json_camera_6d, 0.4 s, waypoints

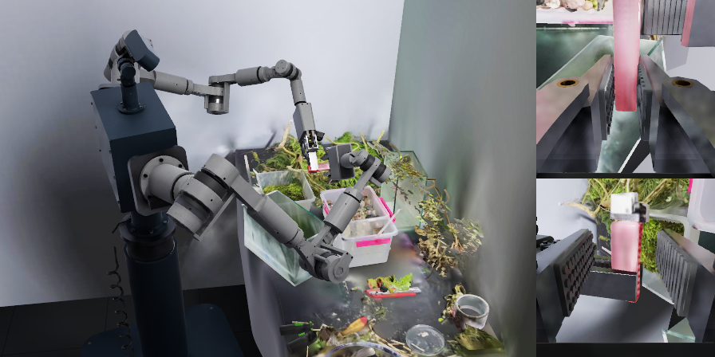R 179 -38 1941, -17 5 98, 13 99 -2, 40. L 139 -36 1968, 17 93 -32, 14 -34 -93, 12. Camera 1315, 0 -83 -56
{"right": {"position": [0.179, -0.038, 1.941], "rotation": [0.977, -0.121, 0.177, 0.127, 0.992, -0.023], "gripper": 0.040}, "left": {"position": [0.139, -0.036, 1.968], "rotation": [0.975, -0.110, 0.191, 0.144, -0.340, -0.929], "gripper": 0.012}}

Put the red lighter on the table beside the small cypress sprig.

{"right": {"position": [0.191, -0.041, 1.888], "rotation": [0.979, -0.117, 0.165, 0.122, 0.992, -0.025], "gripper": 0.041}, "left": {"position": [0.127, -0.064, 2.040], "rotation": [0.931, -0.116, 0.346, 0.331, -0.129, -0.935], "gripper": 0.000}}
